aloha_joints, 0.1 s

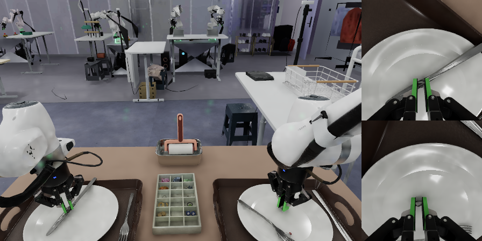R joints -1 -7 14 -147 5 139 69, 427 -306 30, 1 0 -100, -86 -51 -1, 14. L joints -7 -14 0 -155 -6 147 -38, 415 349 36, 7 -2 -100, 57 -82 6, 15. Camera -99 -4 572, 90 1 -44, 1 -100 -1
[-0.124, -0.236, -0.006, -2.708, -0.098, 2.558, -0.662, 0.17, -0.022, -0.117, 0.249, -2.564, 0.087, 2.424, 1.204, 0.16]

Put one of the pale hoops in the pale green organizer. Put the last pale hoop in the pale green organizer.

[-0.120, -0.288, -0.006, -2.689, -0.091, 2.486, -0.666, 0.01, -0.021, -0.175, 0.245, -2.546, 0.104, 2.345, 1.192, 0.00]
